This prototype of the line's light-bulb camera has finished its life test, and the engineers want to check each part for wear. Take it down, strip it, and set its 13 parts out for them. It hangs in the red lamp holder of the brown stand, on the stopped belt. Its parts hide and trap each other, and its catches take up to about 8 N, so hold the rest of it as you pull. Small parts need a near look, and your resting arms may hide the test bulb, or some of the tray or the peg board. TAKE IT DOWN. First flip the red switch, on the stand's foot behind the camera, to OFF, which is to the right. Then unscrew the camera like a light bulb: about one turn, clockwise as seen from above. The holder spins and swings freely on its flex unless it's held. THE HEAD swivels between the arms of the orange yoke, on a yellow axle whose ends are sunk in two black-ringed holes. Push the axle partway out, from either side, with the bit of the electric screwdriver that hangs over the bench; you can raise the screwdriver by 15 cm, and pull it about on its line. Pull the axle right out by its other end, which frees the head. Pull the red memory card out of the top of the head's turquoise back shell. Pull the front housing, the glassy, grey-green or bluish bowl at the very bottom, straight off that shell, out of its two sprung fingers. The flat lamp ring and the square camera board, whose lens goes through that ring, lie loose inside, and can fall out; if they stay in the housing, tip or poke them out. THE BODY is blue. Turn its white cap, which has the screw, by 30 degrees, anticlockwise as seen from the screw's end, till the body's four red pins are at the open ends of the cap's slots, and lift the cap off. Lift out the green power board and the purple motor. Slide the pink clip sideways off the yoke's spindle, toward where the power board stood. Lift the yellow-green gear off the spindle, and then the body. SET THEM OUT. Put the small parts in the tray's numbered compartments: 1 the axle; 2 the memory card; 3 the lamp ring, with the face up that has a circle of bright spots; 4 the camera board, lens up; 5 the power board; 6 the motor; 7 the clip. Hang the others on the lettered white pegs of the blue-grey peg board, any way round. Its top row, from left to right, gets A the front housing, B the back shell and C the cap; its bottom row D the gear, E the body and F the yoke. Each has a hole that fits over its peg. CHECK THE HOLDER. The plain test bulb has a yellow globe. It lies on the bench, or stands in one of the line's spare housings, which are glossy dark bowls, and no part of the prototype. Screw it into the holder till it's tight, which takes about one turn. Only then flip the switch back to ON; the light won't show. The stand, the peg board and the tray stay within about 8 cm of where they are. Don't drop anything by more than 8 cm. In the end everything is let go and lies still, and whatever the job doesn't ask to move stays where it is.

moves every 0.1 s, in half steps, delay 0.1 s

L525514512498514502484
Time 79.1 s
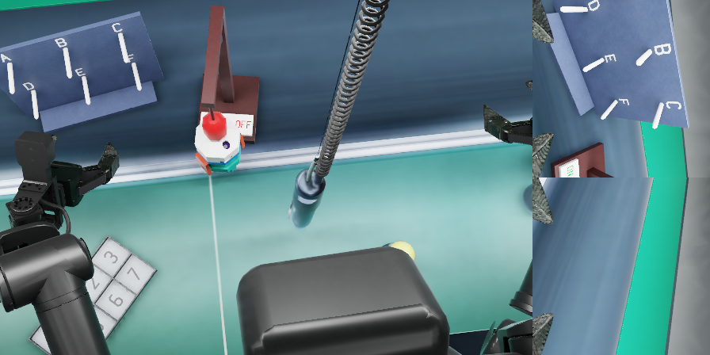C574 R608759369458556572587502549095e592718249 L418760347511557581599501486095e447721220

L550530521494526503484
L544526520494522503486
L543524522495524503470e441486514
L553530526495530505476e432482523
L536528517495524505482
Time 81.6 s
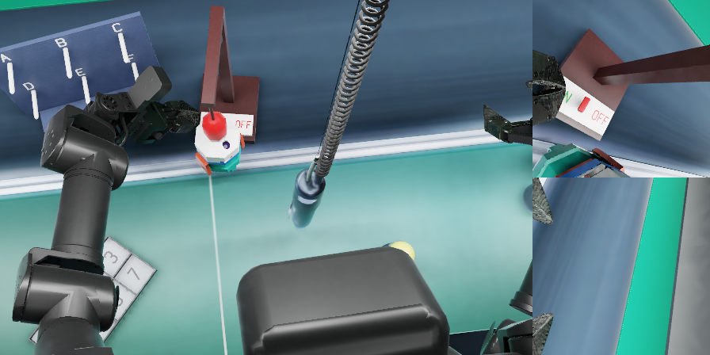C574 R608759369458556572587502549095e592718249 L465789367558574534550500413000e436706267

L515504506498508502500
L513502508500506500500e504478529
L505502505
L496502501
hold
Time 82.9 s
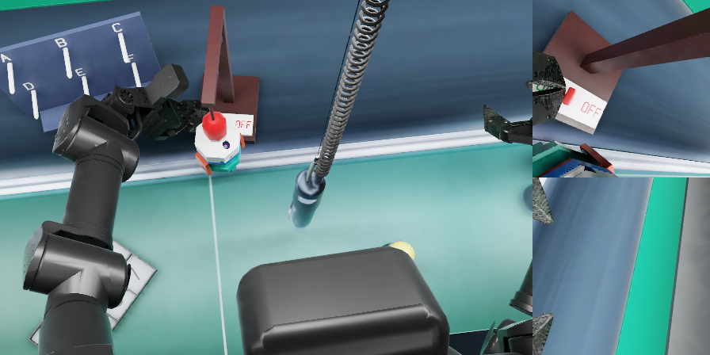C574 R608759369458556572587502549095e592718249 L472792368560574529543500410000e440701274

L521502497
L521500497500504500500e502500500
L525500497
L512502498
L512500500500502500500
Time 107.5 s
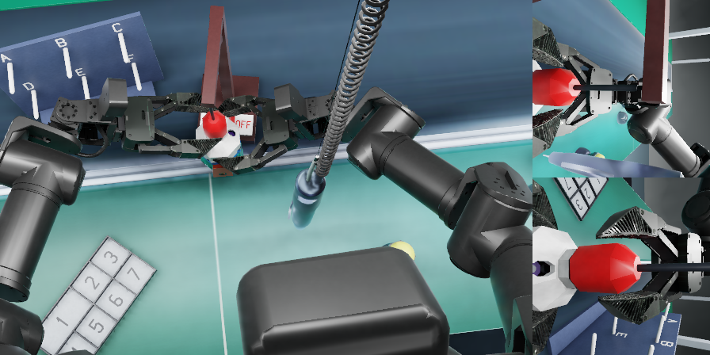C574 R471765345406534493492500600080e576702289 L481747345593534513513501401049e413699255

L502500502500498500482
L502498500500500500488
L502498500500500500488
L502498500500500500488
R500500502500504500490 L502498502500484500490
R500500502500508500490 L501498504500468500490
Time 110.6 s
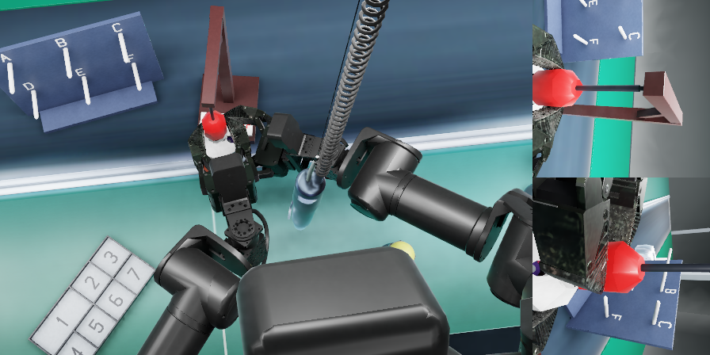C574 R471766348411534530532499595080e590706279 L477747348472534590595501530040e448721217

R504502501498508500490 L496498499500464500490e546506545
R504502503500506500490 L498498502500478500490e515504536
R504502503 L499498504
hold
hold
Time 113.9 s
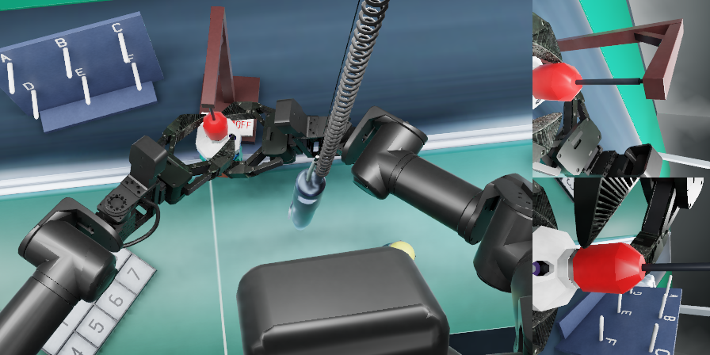C574 R472766346406534509510499600080e585704285 L481747346561534572577500436059e405699226

R498500498500490500490 L494500503500534502500
R498500498500490500490 L497496504502536500500
R498500498500490500490 L497498506502534500500
R498500500500492500490 L499498506502534500500
R498500500500492500490 L499496506502534500500
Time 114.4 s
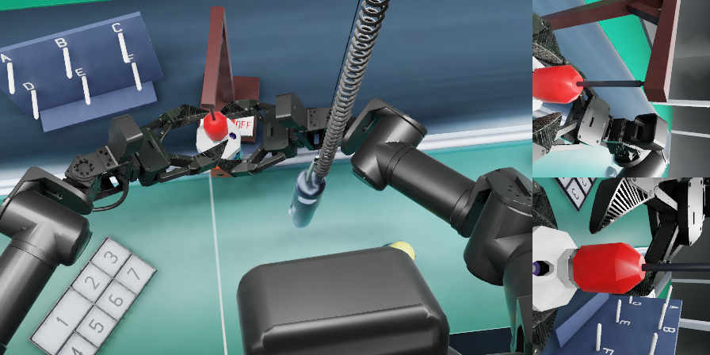C574 R472766345406534502502500600080e582703287 L481747345579534550554500416059e404697234

R498500500500490498490 L497496508502534500500
R498502500500490498490 L499496506502536500500
R498500500500490500490 L501496506502534500492
R498500498500490500490 L501496508500534500492
L499496508500520500493
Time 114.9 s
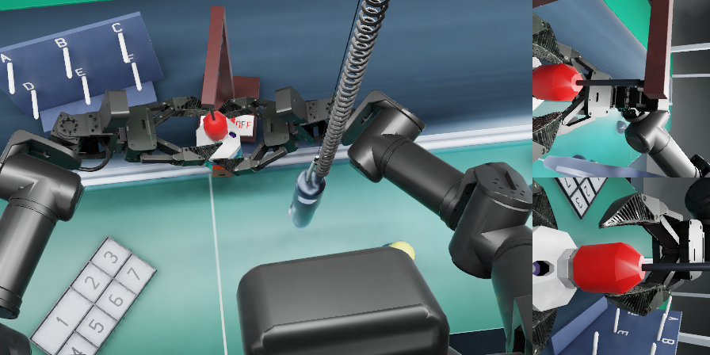C574 R471766345406534494493500600080e576702289 L481747344592534517518500402056e410699250

L500494512
hold
hold
hold
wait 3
L500500500500500500477
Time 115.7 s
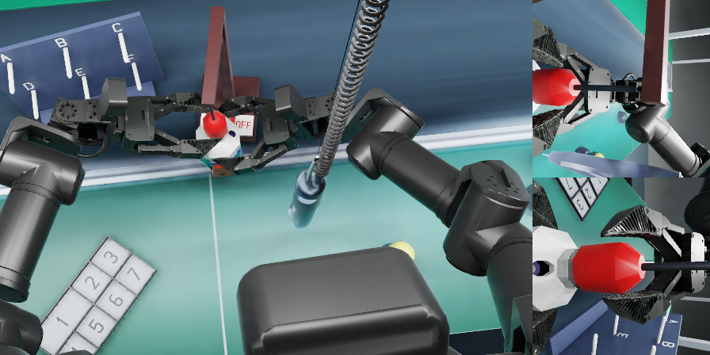C574 R471766345406534492492499600080e574701290 L481746345593534513513500401051e413699255

L500500500500500500477
L500500500500500500482
L500500498500500500488
L500500498500500500488
L500500500500500500488
R500502502500504500490 L500500502500484500490
R499502504500508500490 L499500504500468500490
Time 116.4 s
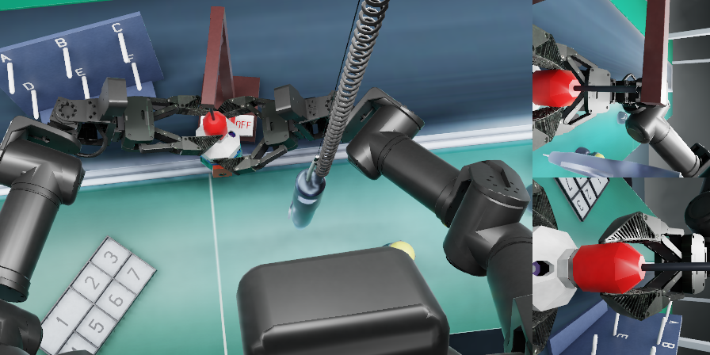C574 R471766345406534493492499600080e575701290 L481746345593535515516501401040e412699254

R502502498498510500490 L500502498500464500490
R502502498498510500490 L500502498500464498490
R502502498500508500490 L500502498498462498490
R500502500500508500490 L500502500498462500490
R500502498500510500490 L498502498500464500490
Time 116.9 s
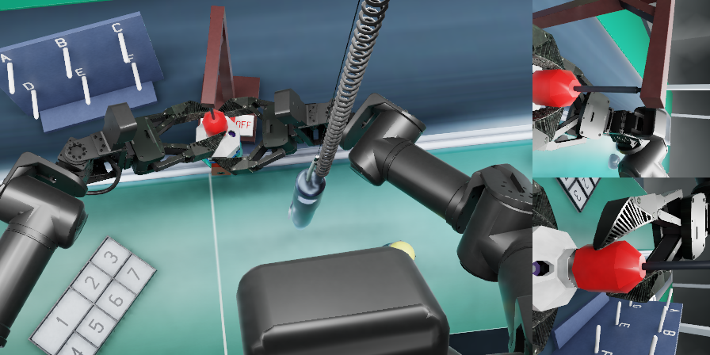C574 R471766346406534500500499600080e580702288 L481746347583534545548501412040e405698238

R500502498498510500490 L498502498500464500490
R501502496498508502490 L498500498498464500490
R500502498500508502490 L498500498498464500490e511514453
R500502498500510500490 L498500498500464498490e518520456
R502502498498510500490 L498500500500462498490
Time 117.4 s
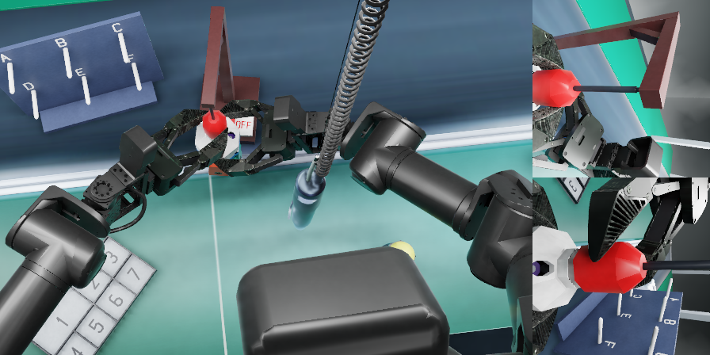C574 R471767347406534508508499600080e583704286 L480746348563534570574501433040e405699227

R503502496498508500490 L498500498500464498490
R502502498500508500490 L498500498500464498490
R502502498500508500490 L496500499498464500490
R502502498500510500490 L496500499498464500490
R502502500500510500490 L496500499500462500490
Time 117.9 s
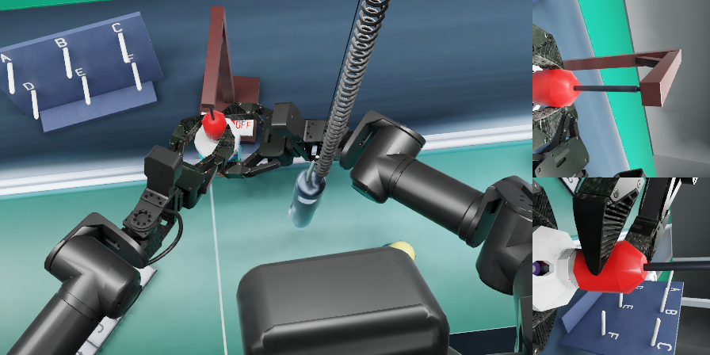C574 R471767347407534516516499599080e586705284 L479746348535534587593501462040e412705220

R502502498498508502490 L498500500500462498490e564542477
R502500498498508502490 L498500500500464498490
R502500500500510500490e512498498 L498500500500464498490
R502500500500510500490e512498498 L496500497500462500490
R502498500500508500490 L496500497500462500490
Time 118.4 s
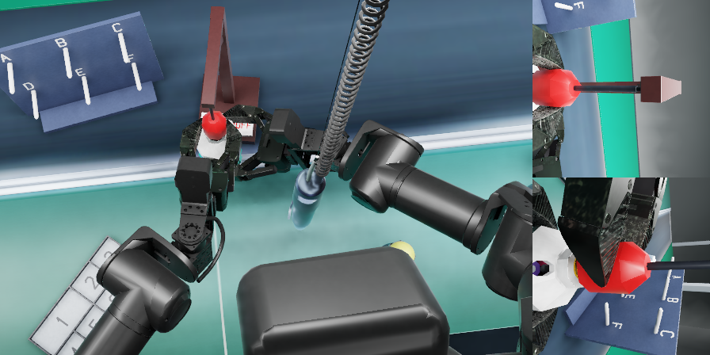C574 R471767347409534523525500597080e588705282 L478746348504534594600500496040e428715216

R502498502500508500490 L496500499500464500490
R500492502502508502490 L498500500500464498490
R494484499501508504490 L498500500500462498490
R494486499501508504490 L496500499500462500490
R494486501501508504490 L496500499500462500490
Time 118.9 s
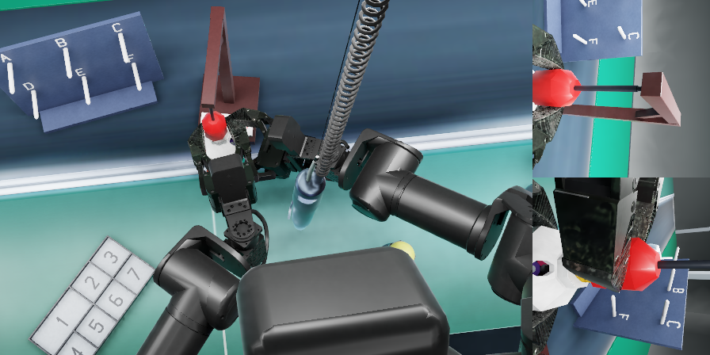C574 R473769348412536530532499595080e590706280 L476746348472534590595500530040e447721217

R494486501499508504490 L496500499500462500490e550508543
R494484501 L498500502500478500490e517504537
R494484501 L499500506
R495484503
R494486503
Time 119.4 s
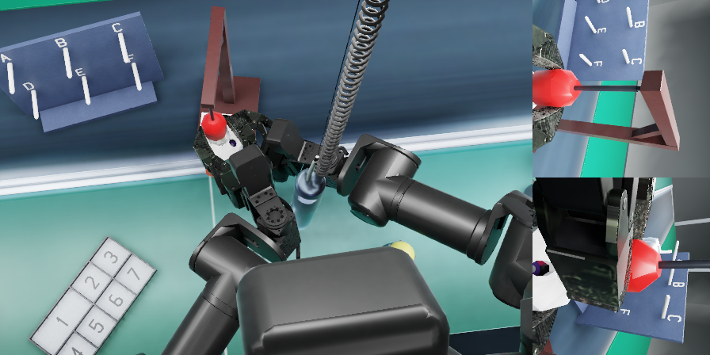C574 R473769348413536534536500593080e591707279 L476746348454534582588500548040e457723223

R496488501
R496490501
R496490501
R496492501
R498494502
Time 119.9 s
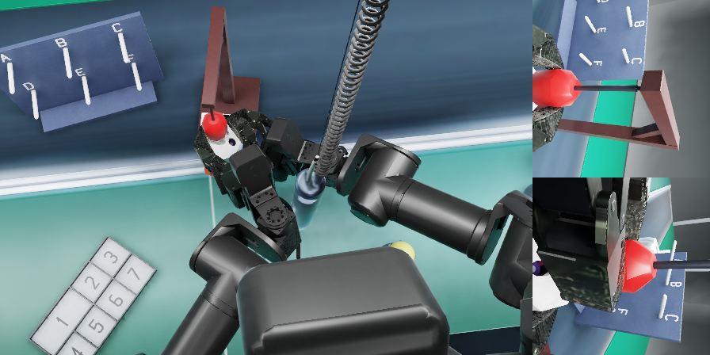C574 R472768348413535534536500593080e591707279 L476746348455534583588500548040e457723223

R498496502
R498496502
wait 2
R500504500
R500510500
R500516500
R502522498
R504526499
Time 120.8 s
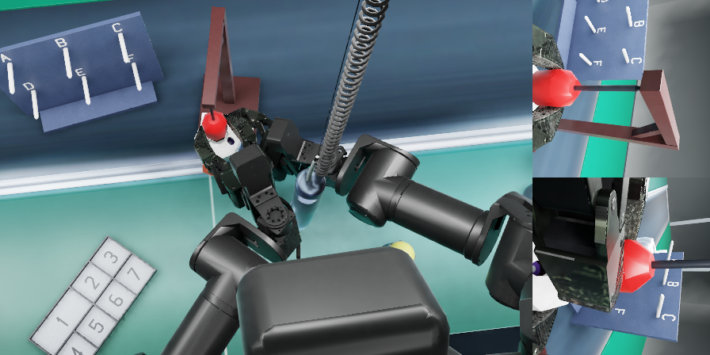C574 R471768348412533534536500593080e589707279 L476746348454533583588500548040e457723223

R503530494
R503524494
R503516492
R503514492
R503514492
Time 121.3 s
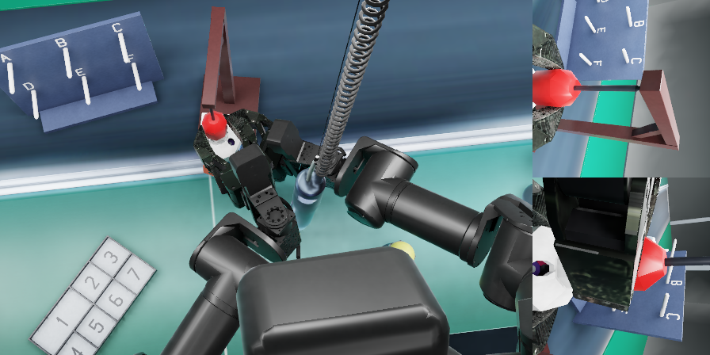C574 R472771349412533535537500593080e588708279 L476746348454533582588500548040e457723223

R505514495
R505514495
R503512494
R503508496
R500504498
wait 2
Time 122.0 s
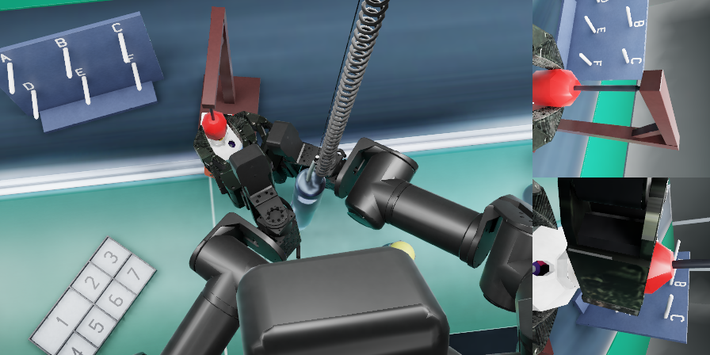C574 R472772348412534534536500593080e588708278 L476746348454533582588500548040e457723223

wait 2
L500500500500500500521
L500500500500500500521
L500498500500500498518
L500498500500500498508
hold
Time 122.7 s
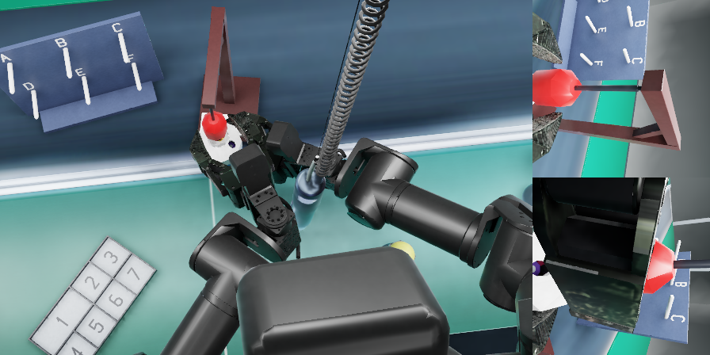C574 R472772348412534534536500593080e588708278 L476747348455534582588500548059e456723223

hold
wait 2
R522498501 L504496488500514500500
R546498502 L507490477500526500500
R562500507 L505490466500530502500
R561498509 L509490467500532500500e409478473
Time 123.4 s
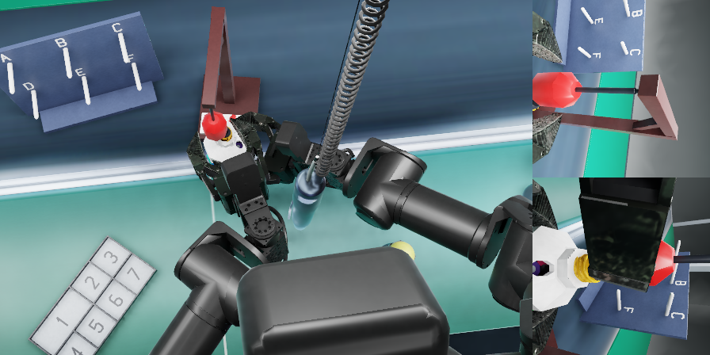C574 R477772348412534534536500593080e592707278 L477745345465534588593500537060e449721219

R566492503510496497490 L506492471500528500500e418476480
R573490500521492495490 L505488478500524502500
R575496500521492495490 L505492478500520500500
R574496492519492495490 L505496480502520500500
R574492488521494493490 L507502477500522500500
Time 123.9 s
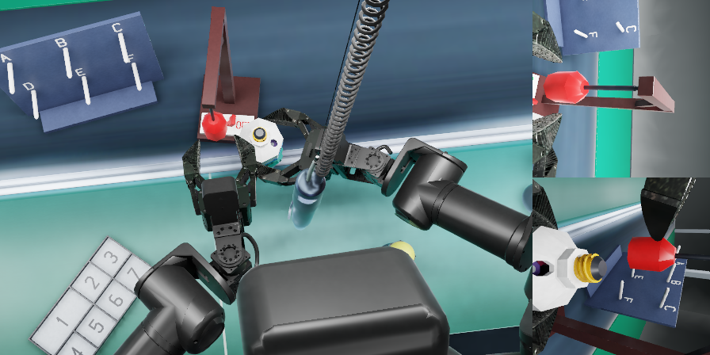C574 R493770348411532533530487594080e603704275 L479743339487533593599500514060e431716214

R577490486521496493490 L507502477500524500500
R573488480521498495490 L509504481502524500500
R574490476523498495490 L511510481502522500500
R571490472521496493490 L511514481502522500500
R569490467521498493490 L513520482500524500500
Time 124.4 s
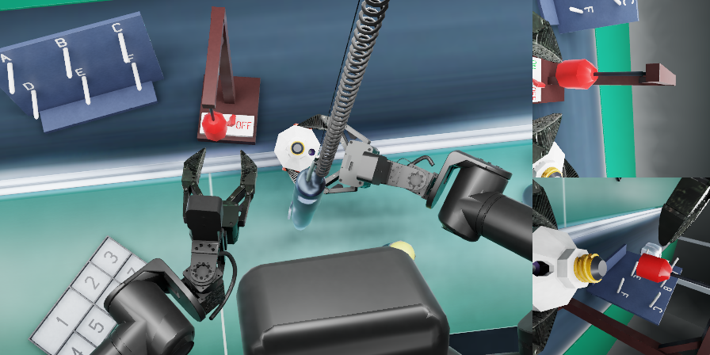C574 R510766343412530536525466591080e615698271 L482744334508532594600499492060e419709211

R566486463523500493490 L513522482500524502500
R562490460521500493490 L512520484500522502500
R557488453521500493490 L514524484500524500500
R554488449523502493490 L516526484502524500500e484486496
R547490450519500495490 L510526485502522500500e488490496
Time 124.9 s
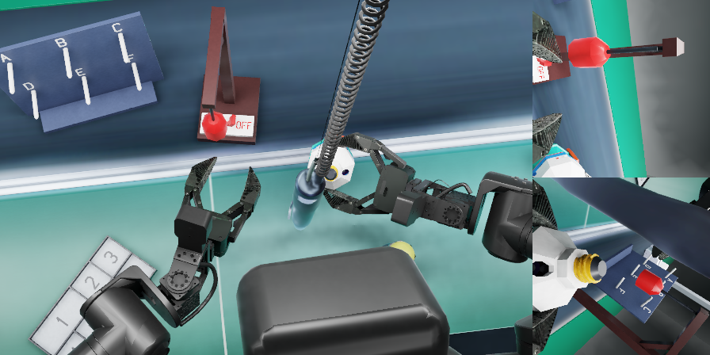C574 R524763335413527541522447582080e626691265 L487748330527531591596499471060e411703211

R540496443519500493490 L512526484500522500500
R535496436523502491490 L512528486500524502500
R527498439519502493490 L512524488502522500500
R519504436519502493490 L510522489502522500500
R514506431523502491490 L514526486500526500500
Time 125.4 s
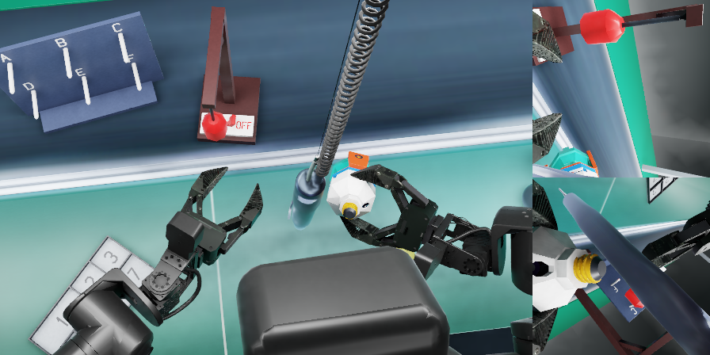C574 R532761321415524547519430569080e634684257 L491754326547530583587499451060e408701211

R507508434517500494490 L510520489502522500500
R501512436519500495490 L510520489502522500500
R497516435525502491490 L514524484502528500500
R492514442517500494490 L507520491502520500500
R486518441519500497490 L507520491502522500500
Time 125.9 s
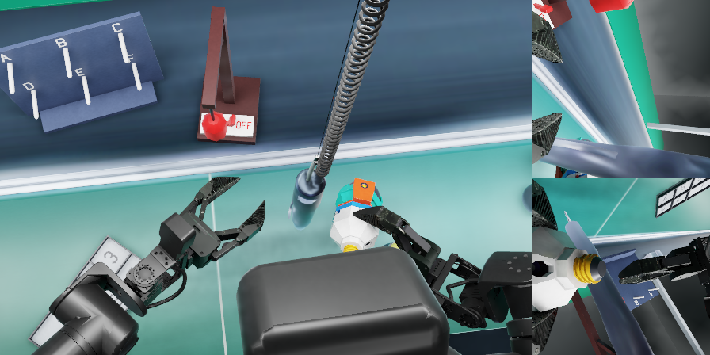C574 R533763304417518553513414550080e636684251 L495760321567529569572499431060e407700215

R486522441529500492490 L517522482502530500500
R487520452517498496490 L507516495502518500500
R487520460517500496490 L509516495500520500500
R489524460531500492490 L519522482500530498500
R483532445531498492490 L516524486502534498500e524524532
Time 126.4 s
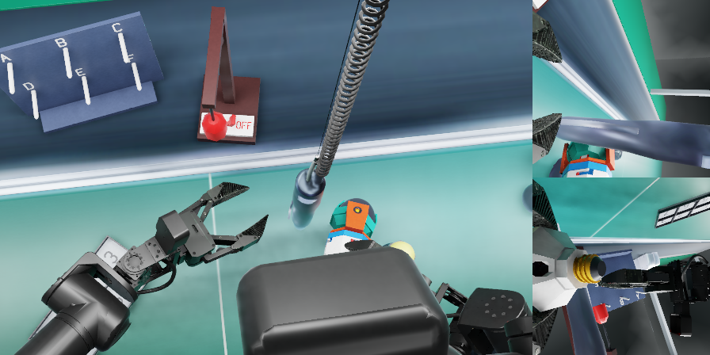C574 R530767294417510555507405529080e632690246 L499765316581528551554499416060e408702220

R486532454529498492490 L516524488502532500500
R494518473519500497490 L506512501504516501500
R497516477517500496490 L510510499502518500500
R499516480523500493490 L518516488500524498500
R497518477521498495490 L514512498502520498500
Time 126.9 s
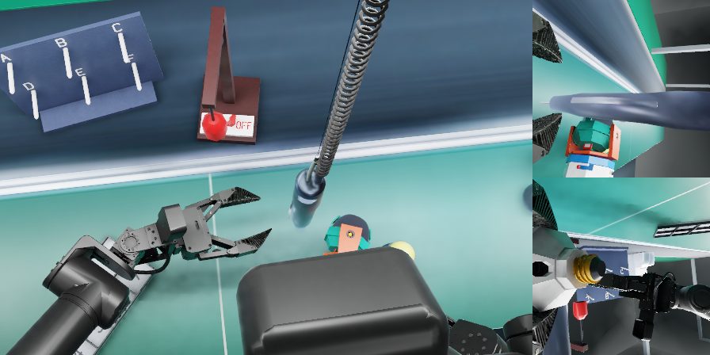C574 R528772286417503555502400508080e627697241 L502770311591527532533499406060e412706226

R498510486510498497490 L510514497502516500500
R501504496 L510510499502514500500
L512508500502512500500
L512506500502512500500
L512508500500512500500
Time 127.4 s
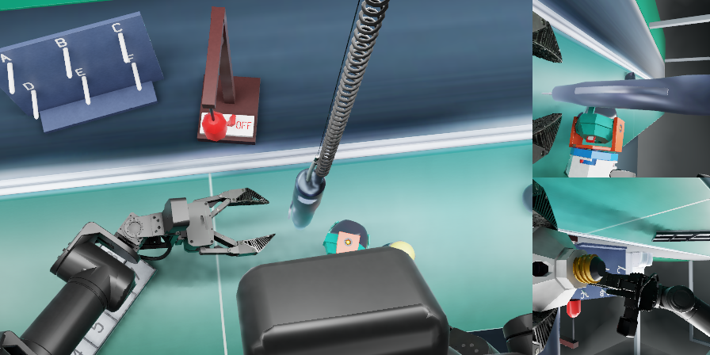C574 R527775283416500555500400500080e624700240 L506773309595526517517500401060e418709234

L510506501500510500500
L506502503
hold
hold
hold
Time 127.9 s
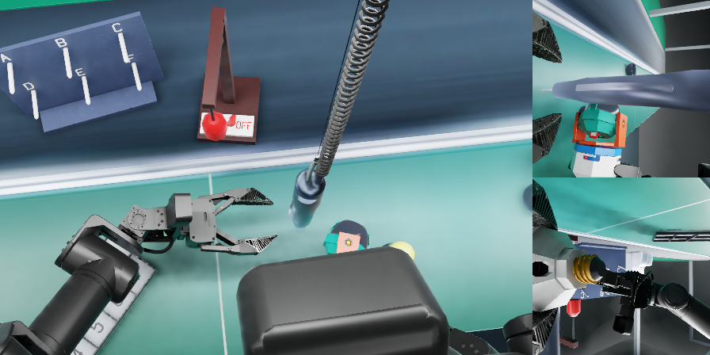C574 R527775283416500555499400500080e624700239 L507774309596526511512500401060e420710237

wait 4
L518502499
L539504497502500498500
L544504500
L538508503
L533510507
L534510505
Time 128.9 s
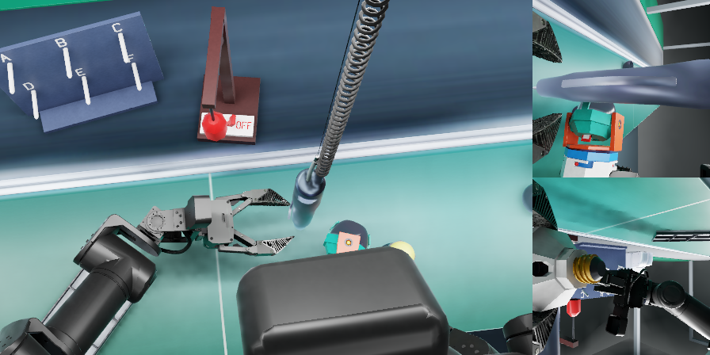C574 R527775283416500555500400499080e624700239 L516776309596525511511501401060e424713238

L520506503500498500460
L506502503500498500460
L500502502500500500466
L498502502500500500484
L498500502500500500486
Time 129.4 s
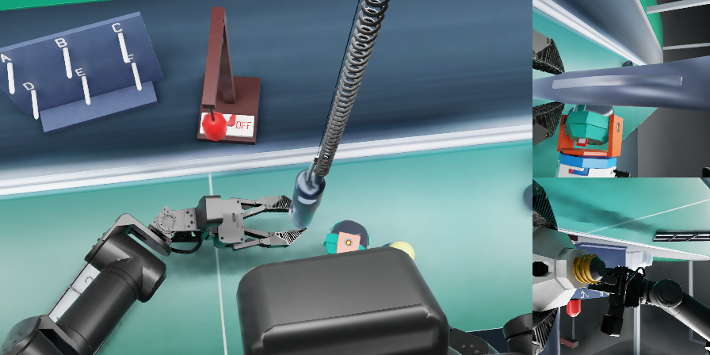C574 R527775283416500555500400499080e624700239 L519777310596525511511501401032e427714239

L500500500498500500486
L500500500498500500486
L498470500
L498442500
L500424500
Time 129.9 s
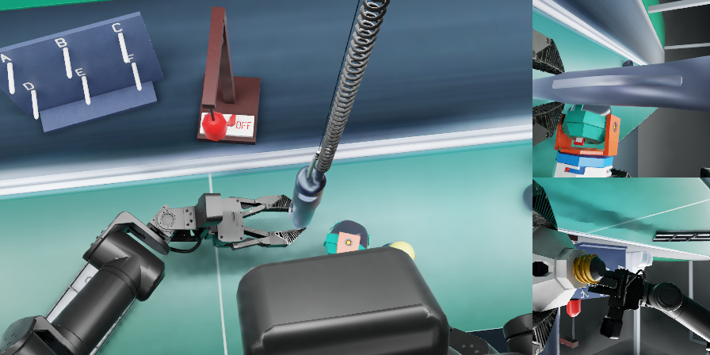C574 R527775283416500555500400499080e624700239 L519773310596526511511500401032e424713238

L502424498
L502424498
L502424498e471482480
R480502513 L502424498e474484480
R458504526 L502424498
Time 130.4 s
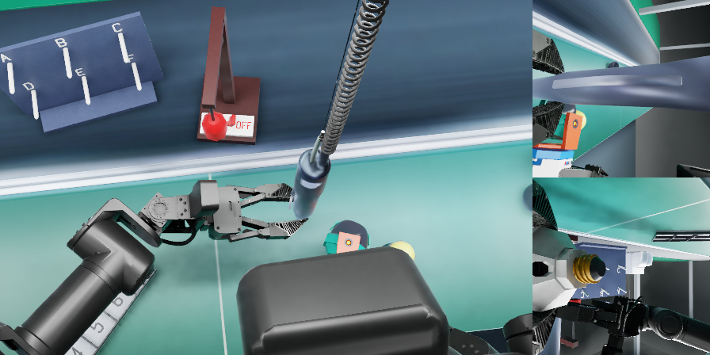C574 R527775283416500555499400500080e623701240 L519755310596526511511500401032e415707235

R445502535 L500452500
R442502536 L500482500
R447502533
R455500530500500502490
R464500523
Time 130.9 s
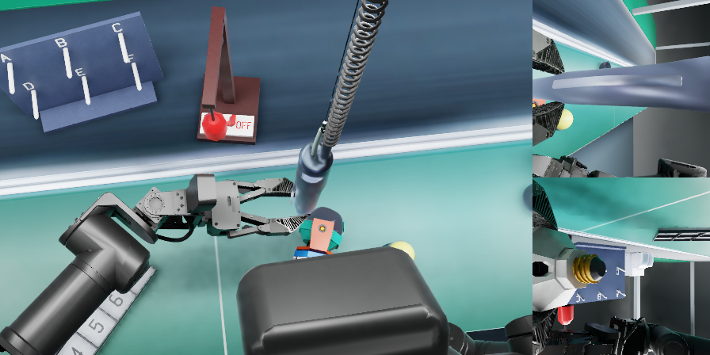C574 R515776290416500555499400500080e618705242 L519747310596525511511501401032e411705233

R480500515
R482502514
R482504514
R480500513
R482500512
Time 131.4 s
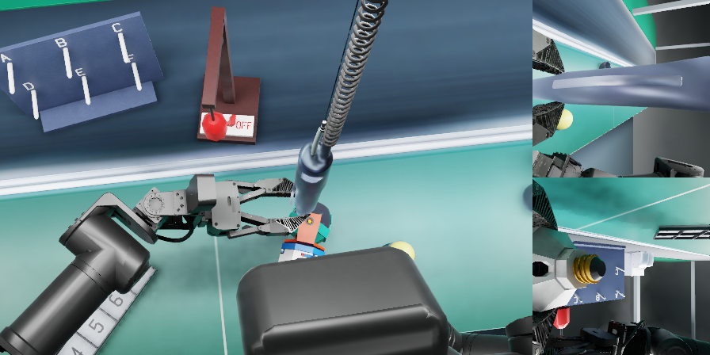C574 R510776293416500555500400500080e614708244 L519747309596525511511500401032e411705233

R484502512
R484502512
R484500512
R489500509
R493500505
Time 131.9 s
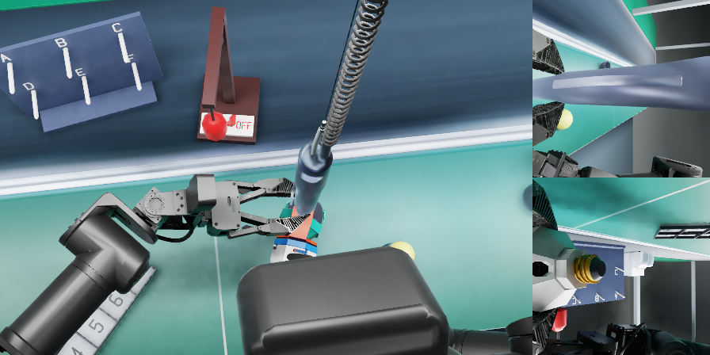C574 R507777295416500555500400500080e612709245 L519747310596525511511500401032e411705233

R495502503
R497500504
R497500504
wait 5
L498502502
L497506504
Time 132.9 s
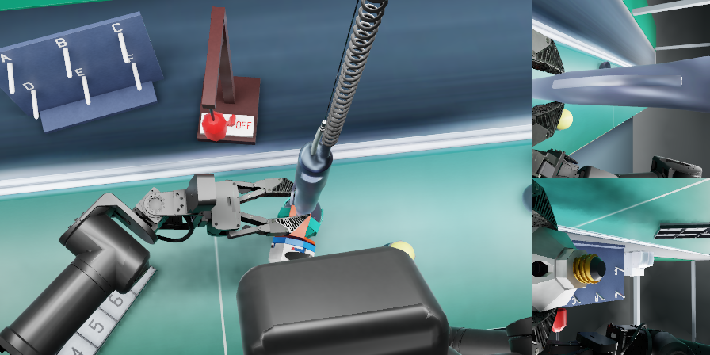C574 R506777296416500555500400500080e612709245 L519747310596525511511500401032e412705233

L497508504
L497506504
L498504502
hold
hold
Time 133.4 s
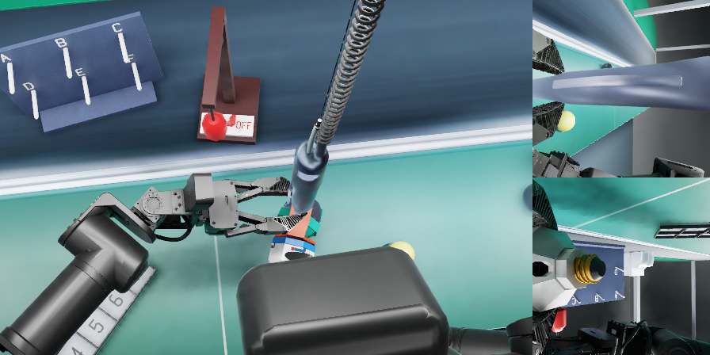C574 R506777296416500555500400500080e612709245 L518749310596525512512500401032e412705233

hold
L502500500
L504502501
L502506500
L500508498
L500508498
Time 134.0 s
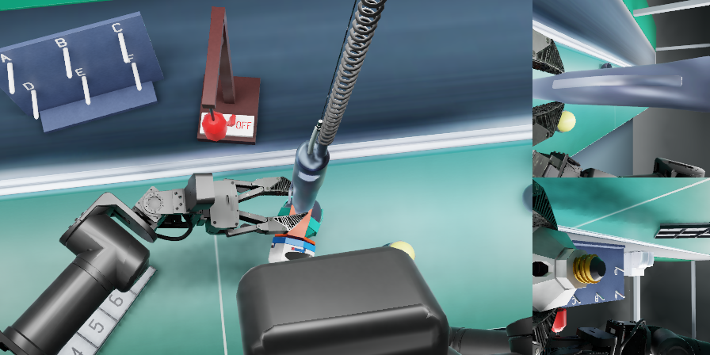C574 R506777296416500555500400500080e612709245 L518749311596525511512500401032e412706234

L502506498
L502508498
L500508498
L500512498
L500516498
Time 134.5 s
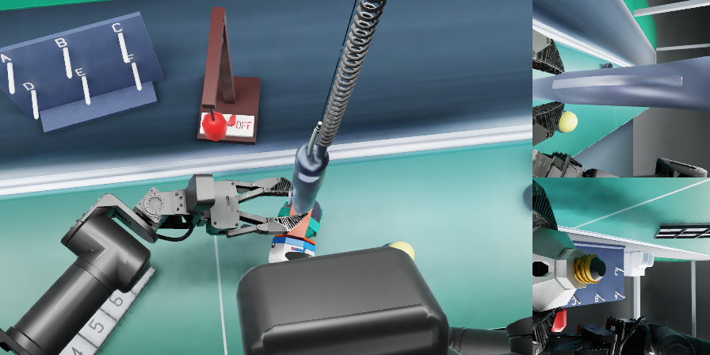C574 R506777296416500555500400500080e612709245 L518751311596525511512501401032e413706234

L501518496
L499518496
L501518496
L501520496
L501520496
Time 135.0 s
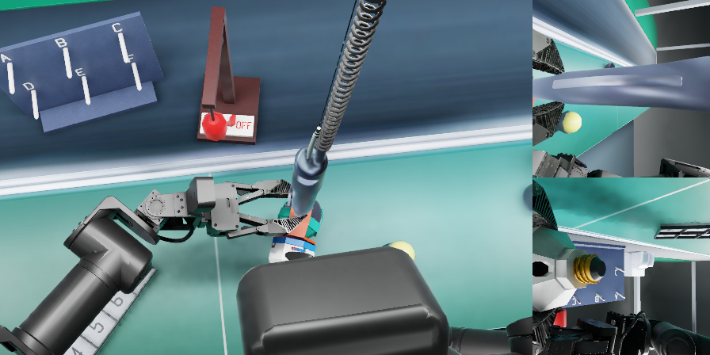C574 R506777296416500555500400500080e612709245 L518754311596525511511501401032e415707234

L498520498
L498514498
L500506498
L500504498
L500504498
